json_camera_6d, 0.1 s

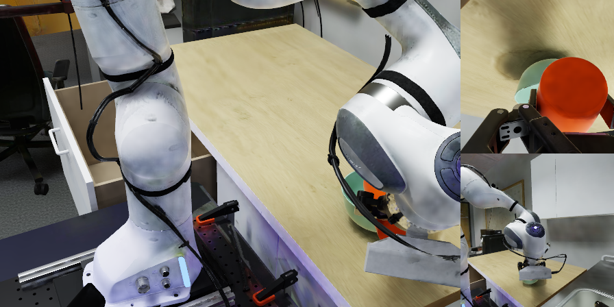R 257 100 789, 9 25 96, -98 -15 13, 66. Camera 642, 0 -83 -55
{"arm": {"position": [0.257, 0.100, 0.789], "rotation": [-0.180, 0.955, -0.236, -0.980, -0.152, 0.132], "gripper": 0.066}}

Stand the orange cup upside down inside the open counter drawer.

{"arm": {"position": [0.258, 0.070, 0.797], "rotation": [-0.192, 0.865, -0.463, -0.976, -0.119, 0.182], "gripper": 0.026}}
